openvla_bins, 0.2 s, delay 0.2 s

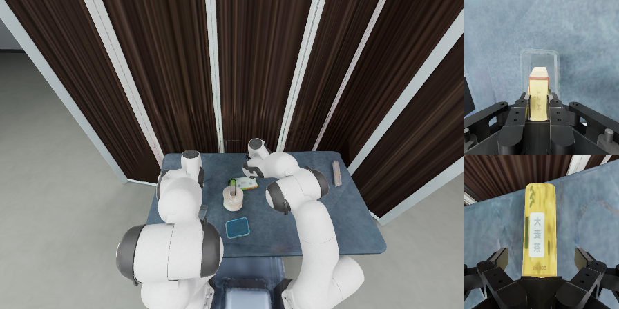R 168 43 1343, 13 30 94, 95 23 -21, 85. L -200 234 1044, -8 72 69, 19 -66 72, 17. Camera 1120, 0 -67 -75

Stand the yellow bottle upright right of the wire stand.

128 128 128 128 128 129 255 128 128 128 128 128 128 0
